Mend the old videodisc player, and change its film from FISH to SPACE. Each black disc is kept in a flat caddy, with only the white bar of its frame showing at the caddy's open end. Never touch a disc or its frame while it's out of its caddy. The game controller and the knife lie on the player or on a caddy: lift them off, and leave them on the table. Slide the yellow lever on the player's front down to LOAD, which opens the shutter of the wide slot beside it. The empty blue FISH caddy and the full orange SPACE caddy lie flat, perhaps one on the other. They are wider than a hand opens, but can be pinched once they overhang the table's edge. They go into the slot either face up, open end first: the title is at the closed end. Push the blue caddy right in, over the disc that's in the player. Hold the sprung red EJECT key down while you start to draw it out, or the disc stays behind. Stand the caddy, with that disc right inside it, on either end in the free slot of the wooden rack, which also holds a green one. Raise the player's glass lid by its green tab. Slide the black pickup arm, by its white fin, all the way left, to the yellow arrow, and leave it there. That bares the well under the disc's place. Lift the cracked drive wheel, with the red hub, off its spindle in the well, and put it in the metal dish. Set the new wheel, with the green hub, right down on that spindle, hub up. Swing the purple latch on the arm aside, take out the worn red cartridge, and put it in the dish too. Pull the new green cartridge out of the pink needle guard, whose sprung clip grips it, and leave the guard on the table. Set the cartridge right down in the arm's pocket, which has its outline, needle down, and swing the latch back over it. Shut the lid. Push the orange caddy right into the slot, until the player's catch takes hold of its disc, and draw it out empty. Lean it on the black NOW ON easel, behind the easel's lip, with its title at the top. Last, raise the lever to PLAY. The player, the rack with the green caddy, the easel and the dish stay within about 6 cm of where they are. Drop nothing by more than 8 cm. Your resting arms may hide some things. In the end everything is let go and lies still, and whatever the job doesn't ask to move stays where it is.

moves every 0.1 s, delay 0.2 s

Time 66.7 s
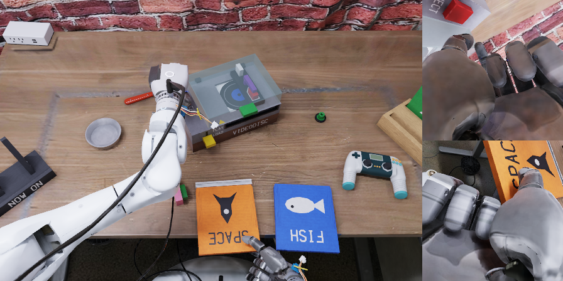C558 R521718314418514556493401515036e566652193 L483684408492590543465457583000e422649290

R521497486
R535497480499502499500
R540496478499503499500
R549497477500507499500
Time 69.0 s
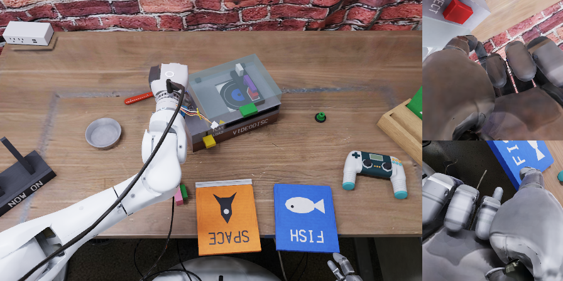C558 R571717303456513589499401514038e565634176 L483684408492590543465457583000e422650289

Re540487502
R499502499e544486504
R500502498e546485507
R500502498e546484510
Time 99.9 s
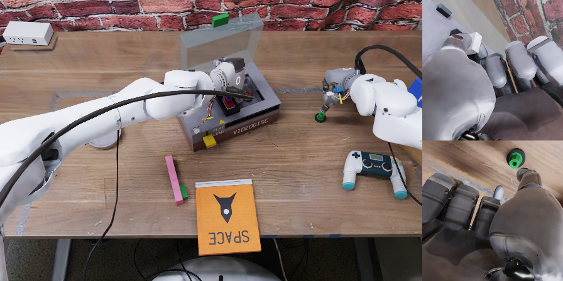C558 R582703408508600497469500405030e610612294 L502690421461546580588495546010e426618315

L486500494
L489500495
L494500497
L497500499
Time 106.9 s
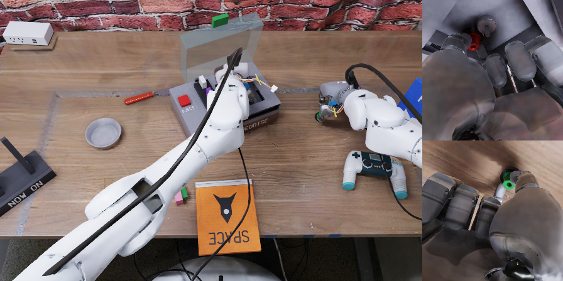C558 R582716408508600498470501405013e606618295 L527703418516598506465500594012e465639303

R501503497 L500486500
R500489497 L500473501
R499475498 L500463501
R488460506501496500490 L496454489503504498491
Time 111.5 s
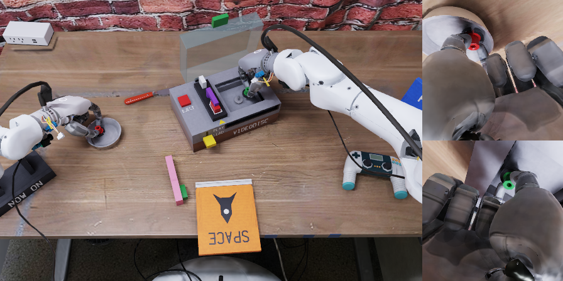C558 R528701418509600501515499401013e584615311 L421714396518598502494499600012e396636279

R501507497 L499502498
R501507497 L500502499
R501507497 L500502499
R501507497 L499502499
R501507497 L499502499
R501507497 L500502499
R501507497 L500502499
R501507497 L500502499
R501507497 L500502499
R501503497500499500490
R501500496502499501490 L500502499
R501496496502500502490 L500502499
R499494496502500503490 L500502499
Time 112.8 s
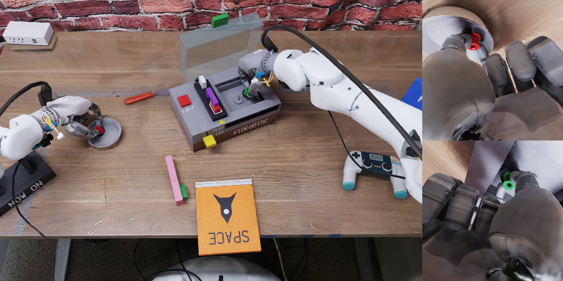C558 R528700418508600503516501401013e585615311 L421714397518598502494499600012e396636279

R497496498 L500502499
R499500498
R499502498 L500502499
R499502498 L500502499
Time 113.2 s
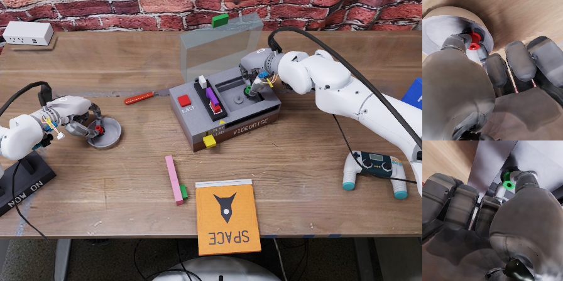C558 R528698418506600505516504401013e588615310 L421714397518598502494499600012e396636279

R499502499
R499502499 L500502499
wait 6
L500502499
R500502499
R500504499
R501506499
R501507500
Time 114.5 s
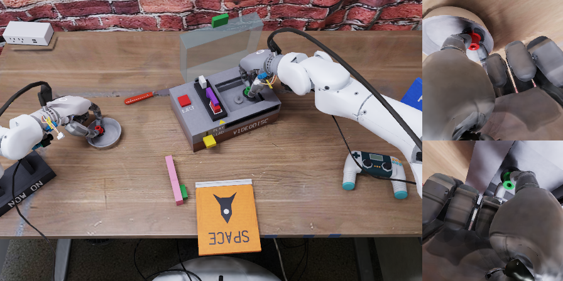C558 R528699417505600504516503401013e588616309 L421714397518598502494499600011e396636279

R501507500
R501507499
R501505499 L500502499
R501503499 L500501499
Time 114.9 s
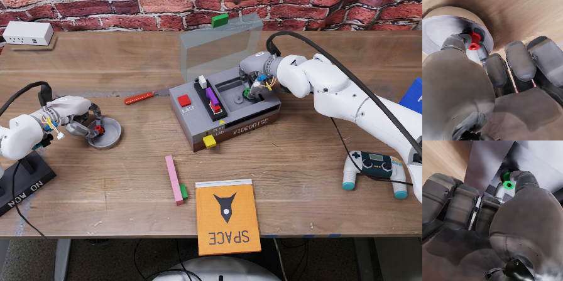C558 R528701417505600504516504401013e587616309 L421714397518598502494499600011e396636279

L500501499
L500502499
L500502499
L500502499
L500501499
L500501499
L500501499
L500502499
L500502499
L500501499
L500501499
R500503499 L500501499
R500505499 L500501499
R500506499
R501507499
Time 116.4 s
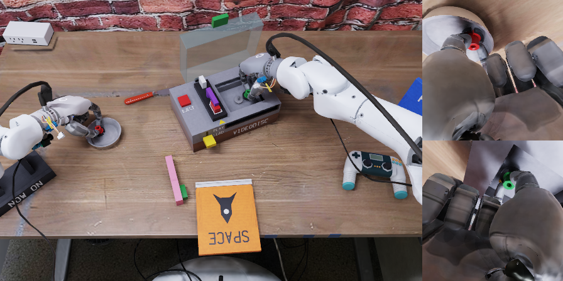C558 R528702417505600505516504401013e587617309 L421714397518598502494499600011e396636279

R501505499
R500503499
R500502499
R500502499
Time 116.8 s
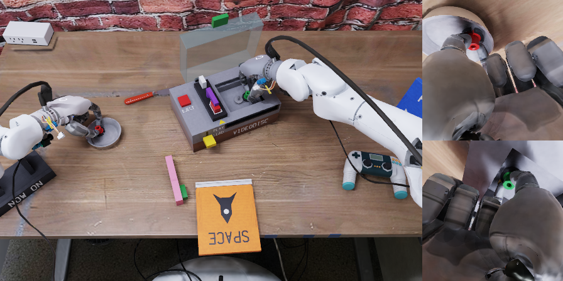C558 R528704417505600505516504401013e586617309 L421714397518598502494499600011e396636279

R500502499
R500502499
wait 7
R500501500500500500519 L500500499499500500519
R500501500500500500519 L501499500499500500519
R500500500500500500515 L501499500500500500514
L501496503
R500487501 L501496503
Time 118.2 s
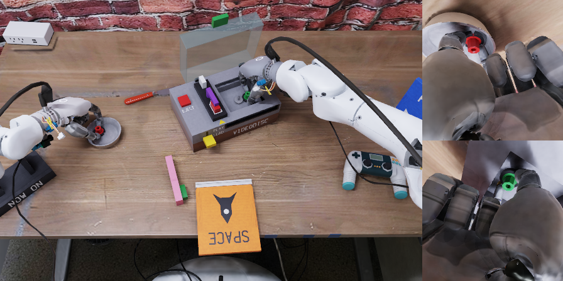C558 R528704417506600504516503401027e587617309 L421715396517598500494501600025e396636279

R500475501 L501496503
R500460502502499501500 L501496503
R499452502504498502500 L501496503
R506453487509491504500 L501496503
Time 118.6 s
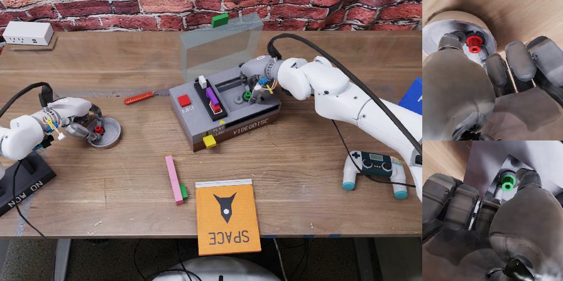C558 R529699415506600503516502401027e592615307 L421715396517598500494501600025e396636279

R512458471512485507500 L501496502
R518473456513483508500 L501483502
R513483448514482508500 L500470501
R510490443512483507500 L513458503503506504500
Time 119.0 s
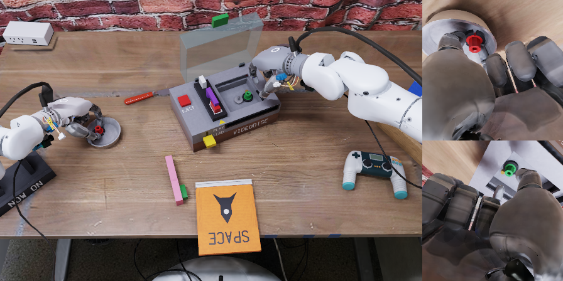C558 R536685405498598517531517406027e607610297 L421714396518598500494501600025e395635278

R509493442511484506500 L529455503504512508500
R507490443510486506500 L549458504506518511500
R507489443508487506500e522492457 L556461505508521513500
R504489453507489505500e516493465 L562467502509523514500
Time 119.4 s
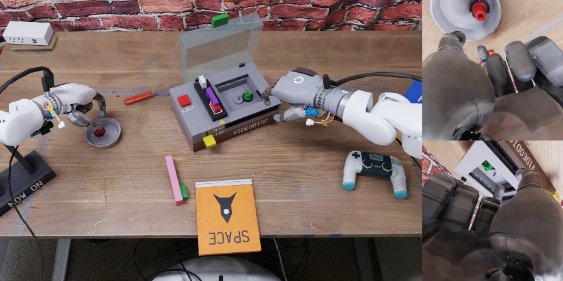C558 R541683382485594531548534419027e621606279 L430698396507600503507496600025e392632278

R503488464506492504500 L565471500509523514500
R500489483504496502500 L566474498510523514500
R498493496 L567475497510523515500
R497493503 L566478495511523516500
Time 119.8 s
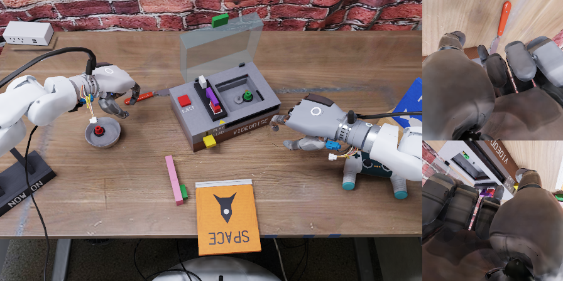C558 R543681366478591534556541428027e627604268 L453688396489598516539489591025e394630284

R499494504 L567478494512523516500
R499494504 L567482493512523516500
R499494504 L568483492512523517500
R499494504 L567491493513522518500
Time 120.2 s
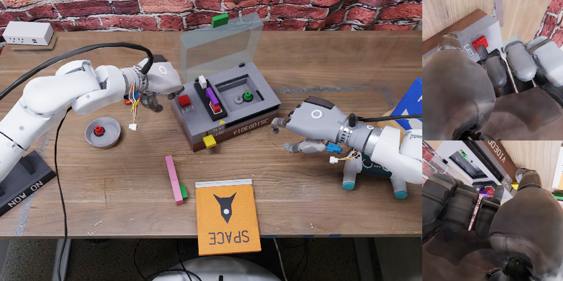C558 R543681366477591534556541428027e627603267 L478680394475589538568488572025e402629293

R499496503 L566496495514522518500
R499497501 L552507498511518515500
L539512501509514513500
L517510502504506507500
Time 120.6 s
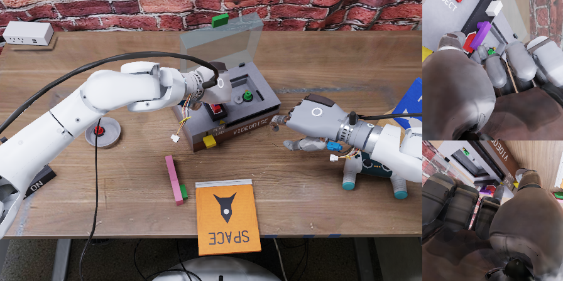C558 R542680367477591535556542428028e627603268 L503679393470573562588495548025e412629303

L507504499
L499500502
hold
hold
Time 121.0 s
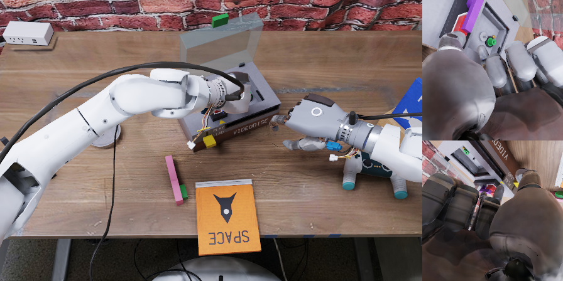C558 R542680367477591536556542428028e627603268 L507682393469569566590499543025e417629306

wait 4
L497505505500501500507
L494511511501501501507
L491515513
L493515512
L494511510
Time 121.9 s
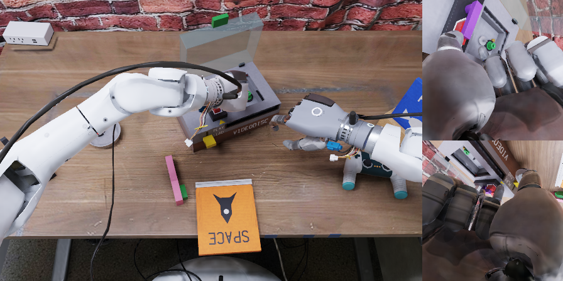C558 R542680367477591536556542428028e627603267 L506684397469568567591499542031e418628307

L495509508
L498505504
L499502501
hold
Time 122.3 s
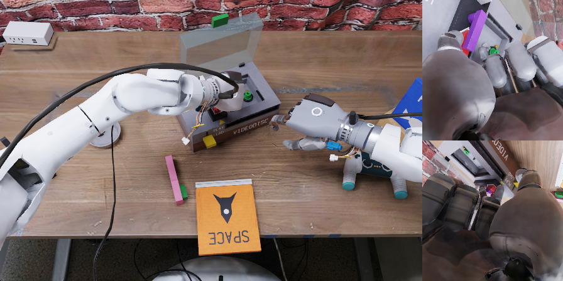C558 R542680367477591536556542428028e627603267 L504688400469568567591500543031e419628307

hold
L500499500500500500468
L500499500500500500468
L500499500500500500493
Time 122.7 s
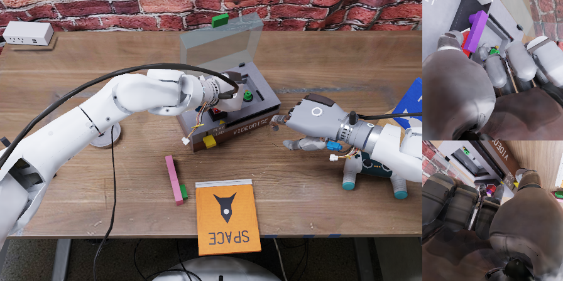C558 R542680367477591536556542428028e627603267 L504688400469568567590500543009e419628307

L500500500500500500493
L500500500500500500493
hold
L501500501498494499493
L503500502496488497493
L505500504494481495493
L506500505493476494493
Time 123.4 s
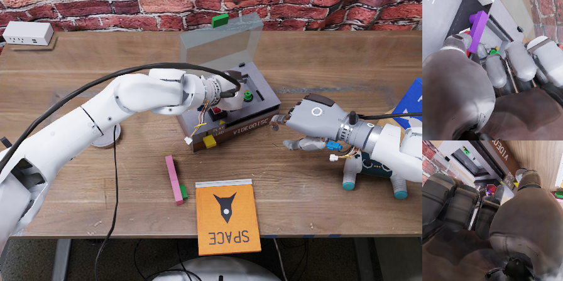C558 R542680367477591536556542428028e627603267 L504688400465570562587500550010e422630307

L506500506493474493493
L505500506493474492493
L504500507494474492493
L504500507494474492493
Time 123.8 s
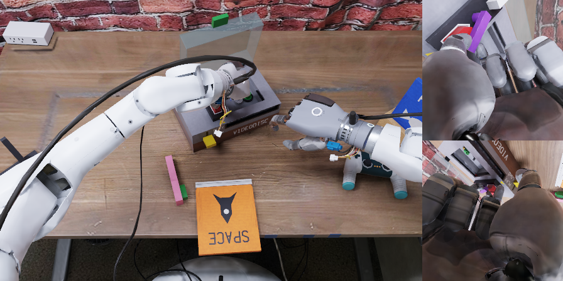C558 R542680367477591536556542428028e627603267 L507688402453579540564499576010e431635307

L503500508495474491493
L502500509496474490493
L500500509497474490493
L499500509498474490493
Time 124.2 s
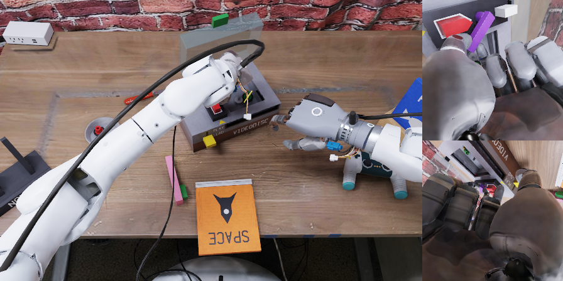C558 R542680367477591536556542428028e627603267 L509688405453587517533500594010e442638307

L498500509499474490493
L497500510500473490493
L496500509500478492493
L495500507500482494493
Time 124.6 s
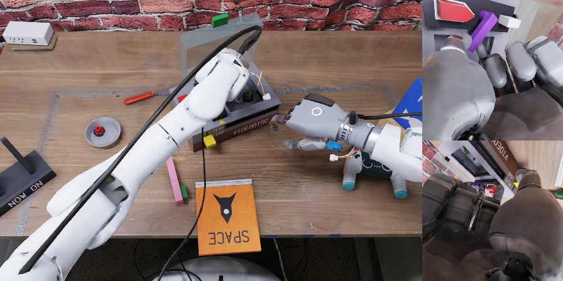C558 R542680367477591536556542428028e627603267 L510688408463593500498499600010e453639306

L495500504500490497493
L495500502500496499493
L495500502
L495500502
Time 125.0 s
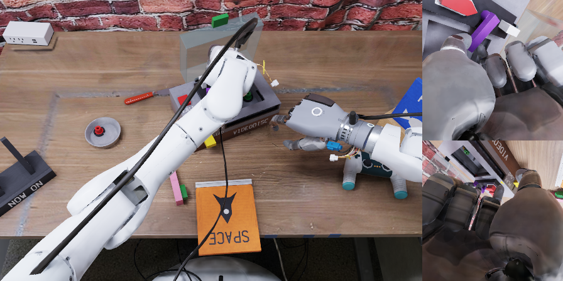C558 R542680367477591536556542428028e627603267 L510688409468595495483499599010e459638306

L495500502
L495500502
L496500501
L496500501
L495500502
L495500502
L496500501
L496500501
L495500502
L498499501500499500527
L500499500500499500527
L500499500500499500519
L503500499
L500488499
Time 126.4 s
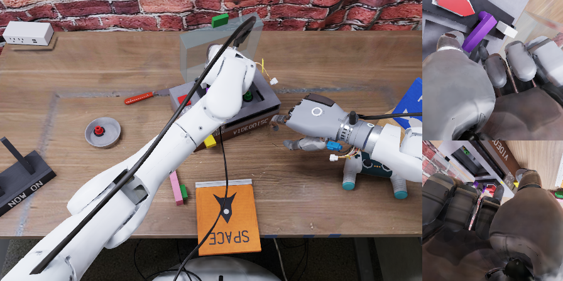C558 R542680367477591536556542428028e627603267 L509687410469595495482500598031e459638306

L498475500500501501500
L501468498503511504500
L504469494505521507500
L506482489505526510500
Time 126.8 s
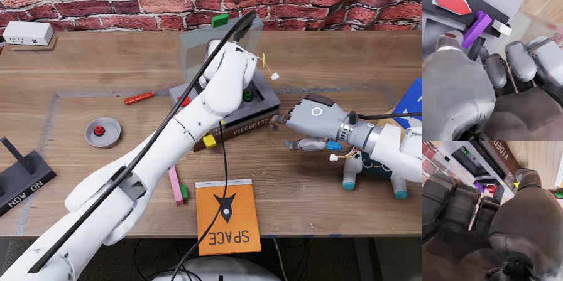C558 R542680367477591536556542428028e627603267 L509680409466594497487499599031e455637307

L507491487506528511500
L507498485506528511500
L505501484506528511500
L504503483505529511500
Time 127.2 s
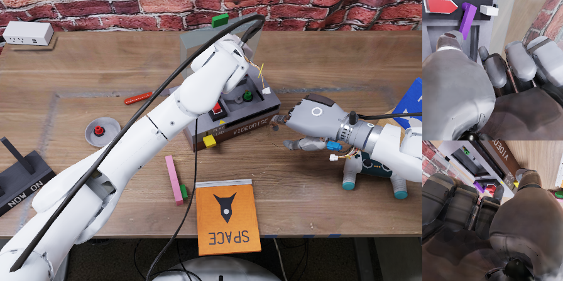C558 R542680367477591536556542428028e627603267 L510674405456588519525491597031e442637307

L502503483505529512500
L500503483506528511500
L500505482505528511500
L496510482504528511500
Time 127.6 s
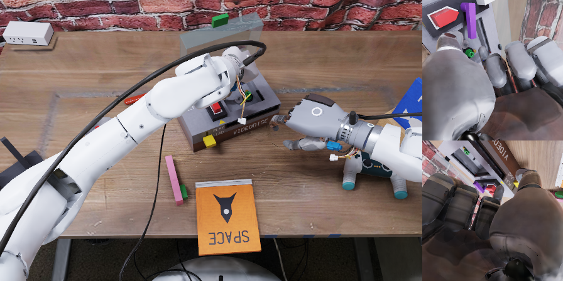C558 R542680367477591536556542428028e627603267 L511675399456578544562491578031e429634307

L493512484504528510500
L490514489503523509500
L491515493502517507500
L495510496501509504500
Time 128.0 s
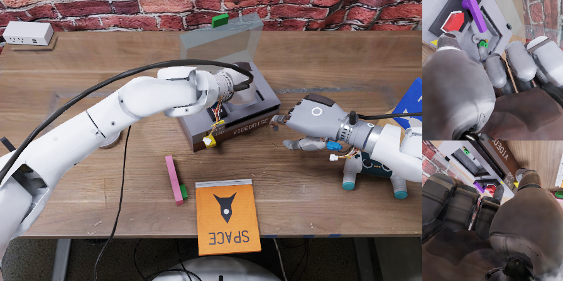C558 R542680367477591536556542428028e627603267 L508679394466569563587497550031e419629306

L497506497499503502500
L501502498
L501502499
L502502498
